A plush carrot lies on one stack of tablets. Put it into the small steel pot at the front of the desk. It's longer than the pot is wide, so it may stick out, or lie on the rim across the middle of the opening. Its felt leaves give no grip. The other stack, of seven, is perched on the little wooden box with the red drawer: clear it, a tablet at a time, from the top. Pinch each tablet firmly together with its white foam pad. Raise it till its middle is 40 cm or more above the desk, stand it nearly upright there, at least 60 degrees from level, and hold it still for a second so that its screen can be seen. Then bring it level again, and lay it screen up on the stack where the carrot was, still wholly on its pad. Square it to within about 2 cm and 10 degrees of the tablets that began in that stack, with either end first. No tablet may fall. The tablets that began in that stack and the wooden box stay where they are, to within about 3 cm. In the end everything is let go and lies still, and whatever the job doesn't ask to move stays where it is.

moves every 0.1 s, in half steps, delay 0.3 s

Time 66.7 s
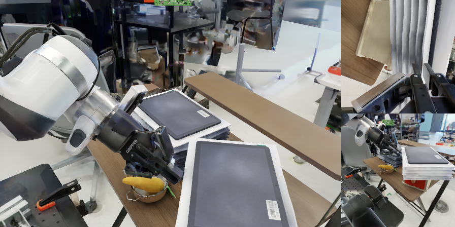C531 R504603355578557474557418492013e409471322

R518504498
R516506498
R516506498
R516508500
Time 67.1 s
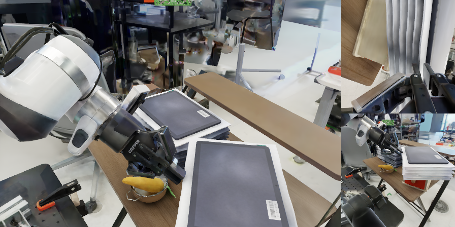C531 R505603355578556473556418492013e409471322

R514508500
R514510500
R514510500
R514510500
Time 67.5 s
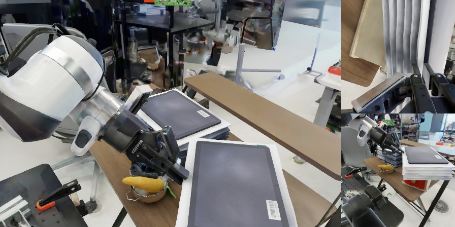C531 R507603355579556473556417493013e410471322

R514510500
R514508500
R514508500
R514508500504502503500
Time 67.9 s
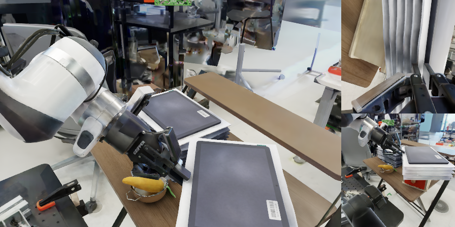C531 R507603354579555473556417493013e410471323

R514506500504502503500
R512506500506502503500
R512506500504500503500
R510506501504500503500
R510506501
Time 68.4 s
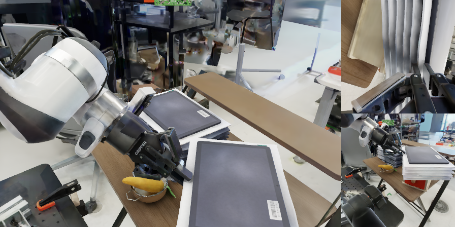C531 R508603354579555472556417493013e411472323

R508506501
R506506501
R502506500
R500506500
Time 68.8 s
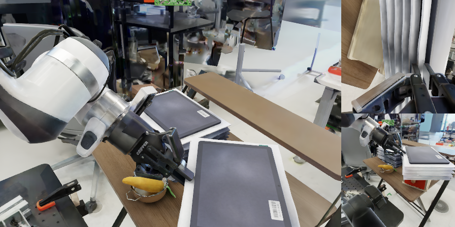C531 R509604354578556473556418492013e411472323

R500506500
R498506500
R500504500500500500487
R500502500500500500487
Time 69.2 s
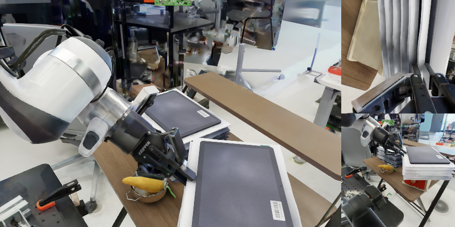C531 R510604354578557474557418491013e411472323

R500498500500500500490
R500496500500500500493
R488490502498500488493
R476484503497500476493
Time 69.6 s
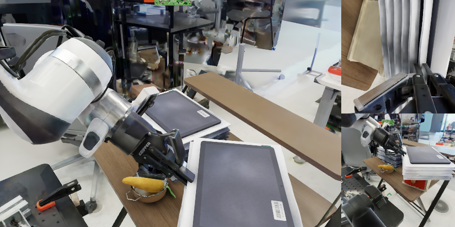C531 R510604355578557474557418491007e412472324

R458482505493500459493
R440482508489502447493
R427484511488500439493
R423486514488498437494
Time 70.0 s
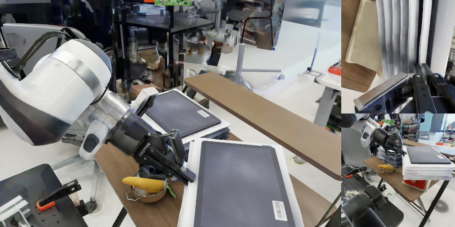C531 R510604354582551473551414492006e412473327

R427488511490498441495
R433492509491498447495
R444496501493500461496
R453498498495502474496
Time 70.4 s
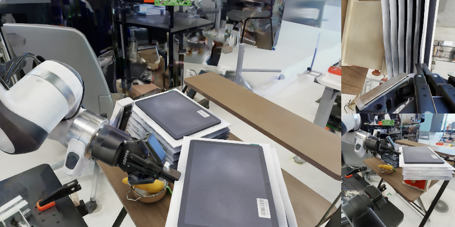C531 R502604357593525472524403496004e412477338

R463498497496504486497
R469496496497506492497
R471494496498506496497
R471494496
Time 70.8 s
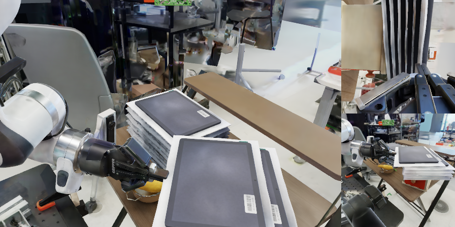C531 R498604357596509473509400498003e412483348

R471494496
R471494496
R473494495
R479496495
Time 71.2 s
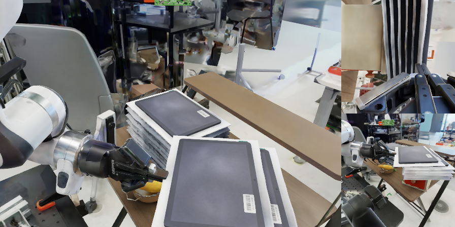C531 R497604357596508472508400498003e412484349

R489496493
R495496491
R495496491
R495496491
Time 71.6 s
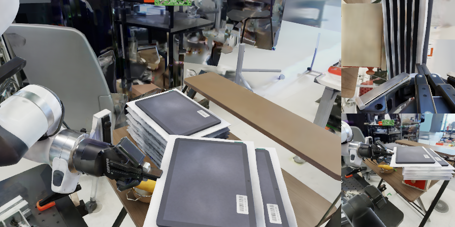C531 R495604358595507471507400498002e411484350

R497496492
R497496492
R497496492
R497496492
R499496494
R499496496
R501496496
R502496498
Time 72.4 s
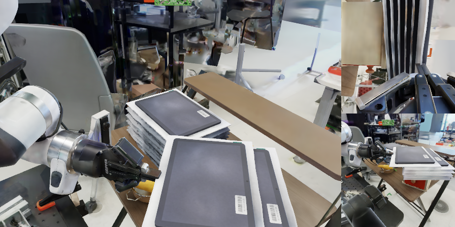C531 R494604357595507471507400499002e411484350

R502496498
R502498500
R506494499500500500540
R508492501500500500540
R514494500500498500538
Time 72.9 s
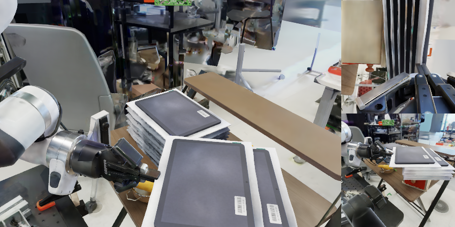C531 R494604357595507470507400499002e411484350

R521494505502498500529
R537496503502498500520
R551500506502496500510
R561500506
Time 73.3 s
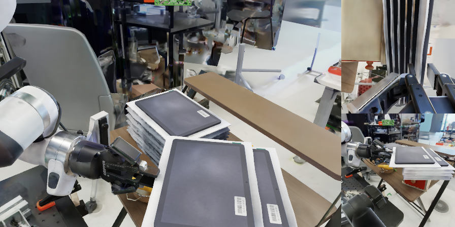C531 R493604355595507469507400500033e411484349

R566500514502494502500
R557500519502494502500
R545500523500492500500
R536500526500492500500
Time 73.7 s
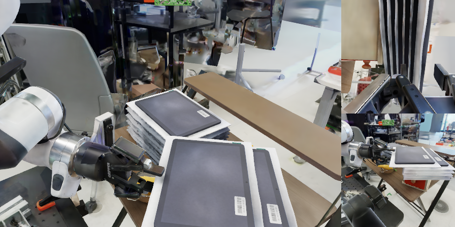C531 R498603352594507468507400499044e412484348

R528500527500492500500
R528500527500492500500
R528500527500492500500
R528500527500492500493
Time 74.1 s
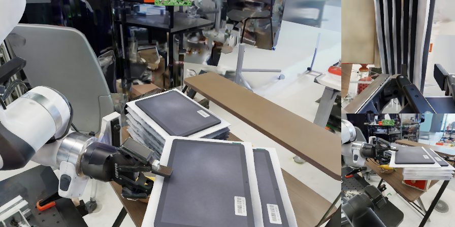C531 R500603352594507467506400499044e414484348

R523500521500494502493
R516502514498496502485
R509502507498498500490
R502502504500498500482
R498504500500498500489
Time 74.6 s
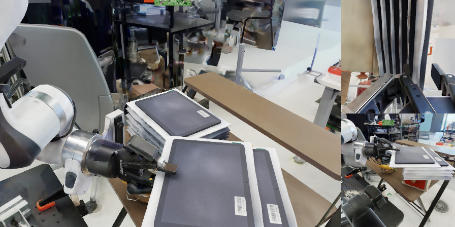C531 R503602355595507470507400499034e414484348

R498504500500500500476
R498498498500500498484
R500492498499500496484
R498494498499500496486
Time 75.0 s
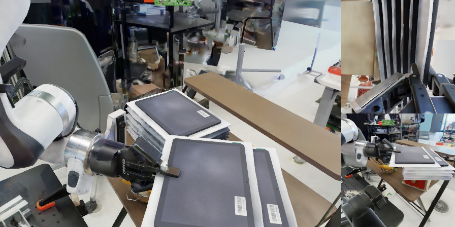C531 R503603355595508471508400499015e414484347

R498486500499500492486
R498478500498500486487
R499452510497496474490
R500428518495494464490
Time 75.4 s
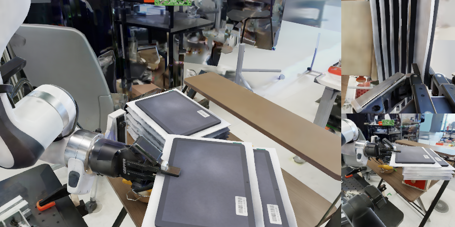C531 R504602355595506471506400500013e414484348

R499390538496490450490
R499356557494484440490
R489332572495480432490
R480320577497478428490
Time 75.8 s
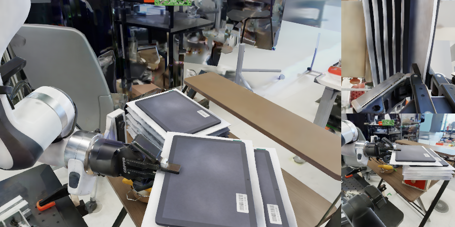C531 R504597356596497472497400502013e414485349

R465320575499478426490
R453324573501478425490
R438330568503478425490
R428336566505478425490
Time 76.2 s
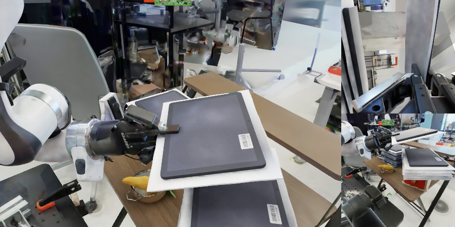C531 R503576367593468482468405503013e410485352

R413344559505476425490
R404352554507476425490
R393364548509476426490
R384372543511476426490
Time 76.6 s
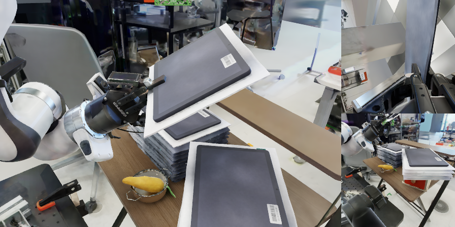C531 R495554376579440490440420497013e407487355

R383390535511478430490
R386404526512480434490
R405428516510484448490
R422446508509490459490
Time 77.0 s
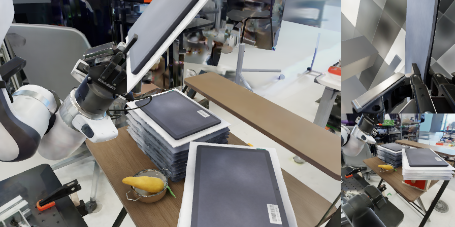C531 R482538382558419495419443487013e404489359

R446462501508494471490
R459470495507498479490
R469474492506500483490
R471474492506500485490
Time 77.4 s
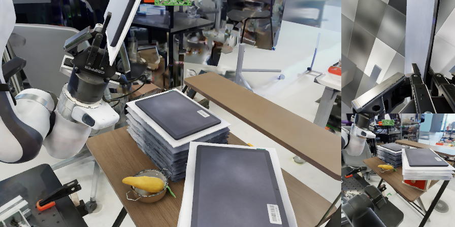C531 R473531385543410497411458480013e403492362

R471474492506500485490
R471476492506500487490
R475480493505500489490
R483488496503500494490
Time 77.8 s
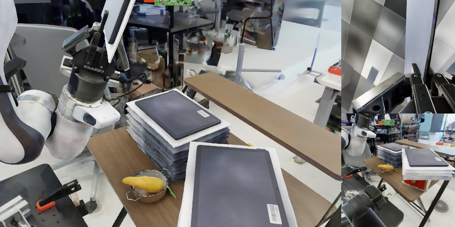C531 R472530385541409497410461479013e402493363

R492494499
hold
hold
R504502498
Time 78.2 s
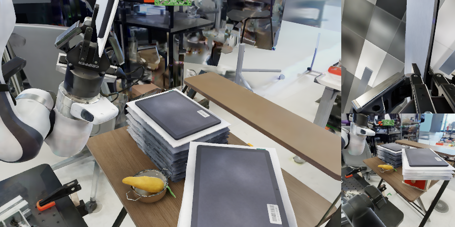C531 R468528385536407495409466478013e402493363

hold
hold
hold
hold
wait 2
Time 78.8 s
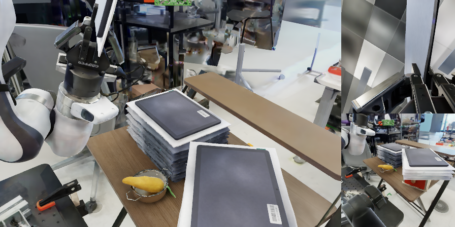C531 R468528384536407495409466478013e402493363

hold
hold
hold
hold
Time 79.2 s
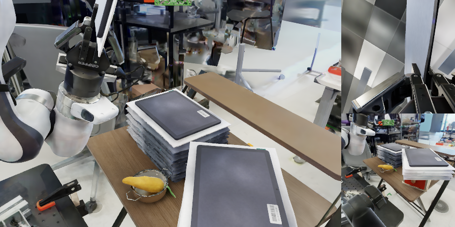C531 R468528384536407495409466478013e402493363

hold
hold
hold
hold
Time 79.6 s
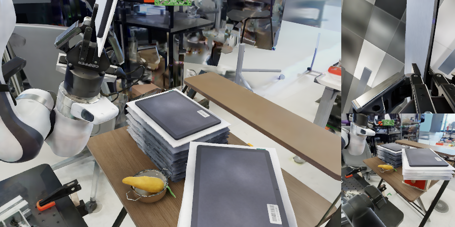C531 R469528384536407495409466478013e402493363

hold
R509504507499498506490
R516510512499498510490
R538526529495492523490
R558538543492488533490
R573556567486484546490
R581568581480482553490
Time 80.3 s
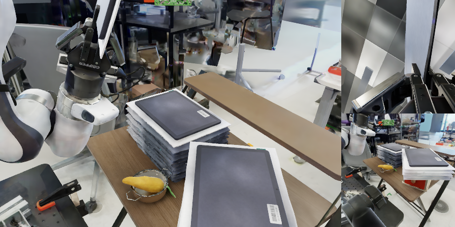C531 R470530385539408495410463478013e402493363

R576580591477480557490
R568586594473480558490
R556596596471480558490
R544604595469478556490
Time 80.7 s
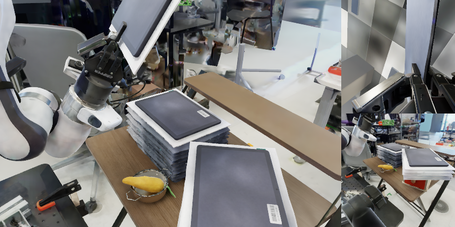C531 R482541395560420505424441472013e402492362

R530612595467478555490
R518618596464478553490
R504626598462476553490
R494630599462476551490
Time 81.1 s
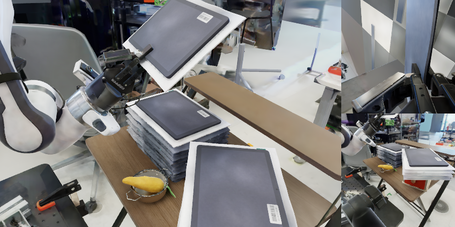C531 R492559408580443520449418473013e402489360

R485630593462476547490
R479628585461478545490
R479618571463480539490
R483610559464484533490
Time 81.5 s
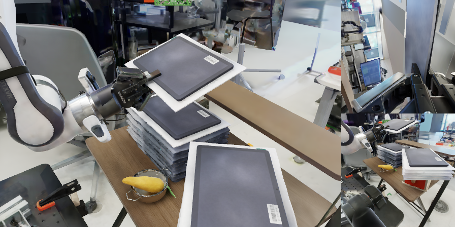C531 R493580421589473536478404482013e403489358

R491592543467486526490
R496584533471490522490
R499570524476490515490
R497560521477490511490
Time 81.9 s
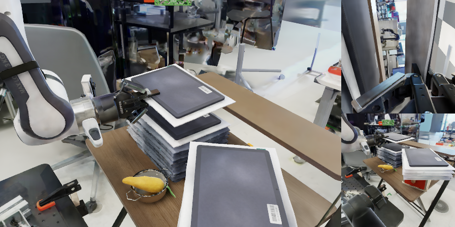C531 R491597428590497543500400494013e405489358

R494546519481490506490
R492536517482490504490
R490524517484490502490
R490518517486490502490
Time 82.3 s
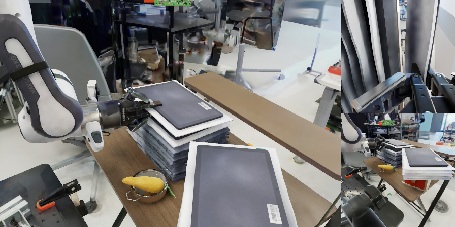C531 R492605429590508544509400500013e407491359

R488518516488490502490
R488518514488490502490
R488514514486490504514
R488512514483490508514
